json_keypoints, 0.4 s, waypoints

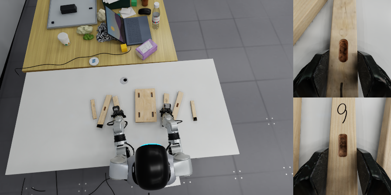R 365 -127 15, 69 -9 -72, -13 -99 -1, 35. L 364 191 15, 68 15 -72, 23 -97 1, 35. Camera -15 14 1132, 39 -1 -92, -5 -100 -1
{"right": {"points": [282.5, -116.3, 101.2, 368.9, -99.4, 15.2, 361.6, -153.7, 14.6]}, "left": {"points": [283.2, 172.1, 101.6, 370.5, 163.9, 15.2, 358.0, 217.3, 14.9]}}

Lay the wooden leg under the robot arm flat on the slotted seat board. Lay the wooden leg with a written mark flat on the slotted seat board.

{"right": {"points": [282.9, -118.9, 107.7, 369.5, -106.9, 22.3, 363.3, -152.9, 22.2]}, "left": {"points": [284.5, 168.6, 108.0, 371.6, 164.4, 22.3, 361.3, 210.0, 22.4]}}
